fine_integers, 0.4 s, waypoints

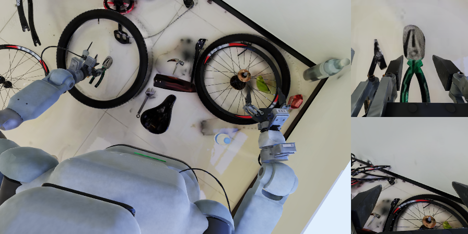R 417 -328 522, 93 25 -28, 26 -97 0, 101. L 431 417 60, 53 -16 -84, -30 -96 0, 45. Camera 209 -73 1204, 5 1 -100, 27 -96 1
41687,-32804,52209,-23794,-3091,-17776,10140,43098,41745,5983,28973,-4380,8683,4487

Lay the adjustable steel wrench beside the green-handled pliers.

41687,-32804,52209,-23794,-3091,-17776,10140,40089,33941,14946,29715,-3891,7059,4598
